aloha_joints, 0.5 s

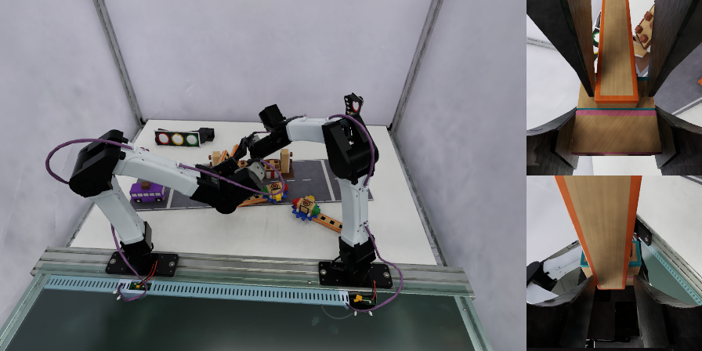R joints 35 107 79 -27 -57 58, 244 58 175, -23 86 -45, -20 -50 -85, 43. L joints -74 84 48 -21 -72 5, 229 99 158, 96 10 -26, -18 -51 -84, 63. Camera -459 -83 819, 72 5 -69, 6 -100 -1
[-1.292, 1.469, 0.832, -0.362, -1.259, 0.086, 0.72, 0.609, 1.875, 1.385, -0.475, -0.990, 1.009, 0.49]

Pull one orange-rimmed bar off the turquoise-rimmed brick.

[-1.277, 1.470, 0.800, -0.476, -1.268, 0.094, 0.25, 0.587, 1.846, 1.386, -0.484, -1.051, 1.015, 0.00]
